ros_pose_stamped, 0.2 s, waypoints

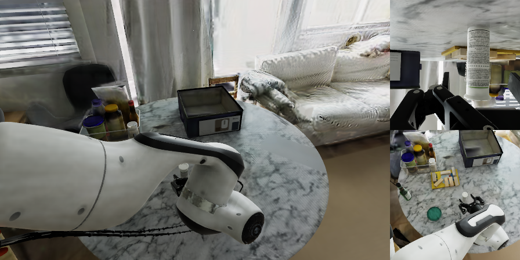R 611 -227 68, 37 84 -40, -92 40 -2, 75. Camera 230 -571 602, 65 51 -57, 60 -80 -2
pose: {position: {x: 0.6114, y: -0.2268, z: 0.0676}, orientation: {x: -0.462, y: 0.696, z: 0.296, w: 0.463}}
gripper: {position: 0.0750}

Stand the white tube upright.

pose: {position: {x: 0.5894, y: -0.2716, z: 0.1453}, orientation: {x: -0.457, y: 0.702, z: 0.297, w: 0.459}}
gripper: {position: 0.0752}
